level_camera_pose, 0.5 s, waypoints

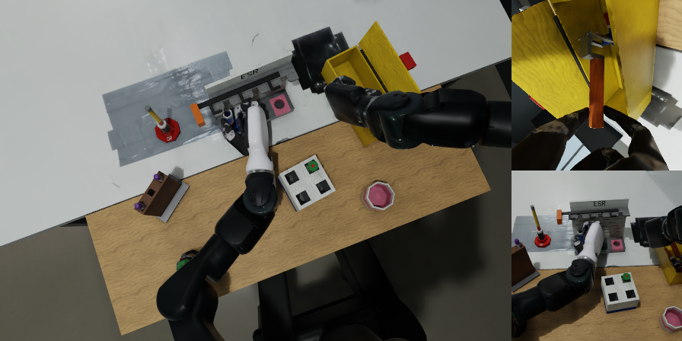R 227 730 282, 43 57 70, -74 66 -8, 15, tips 4 101 175, 7 137 191, -8 97 125, -27 96 127, -46 99 126. L -60 767 243, -70 56 43, 52 -2 86, 18, tips 37 100 156, 39 144 165, 38 104 105, 57 107 99, 74 111 95. Camera 841, 0 99 16, 100 0 0
R557682320543557570426566492015t500500500i500500500m500500500r500500500l500500500 L485692311430556543552498586018t500500500i500500500m500500500r500500500l500500500

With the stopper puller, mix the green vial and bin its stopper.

R557678319543557570426566492000 L486694310430557543551499586000
